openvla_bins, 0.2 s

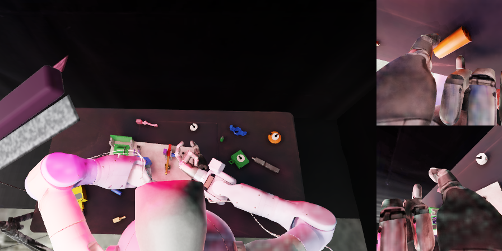R -4 71 1042, -12 -92 37, 96 -1 28, 27, tips -51 -71 199, -47 -105 199, -28 -74 101, -8 -76 93, 11 -84 84. L -136 331 1138, 1 40 92, 88 43 -20, 44, tips -51 69 197, -51 125 197, -28 79 96, -7 80 91, 12 87 82. Camera 1201, 0 -41 -91

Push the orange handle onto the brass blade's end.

128 128 128 128 128 128 81 128 128 128 128 128 128 128 128 128 128 128 128 128 128 128 128 133 136 128 129 129 84 130 132 127 129 125 127 128 128 128 128 128 128 128 128 128
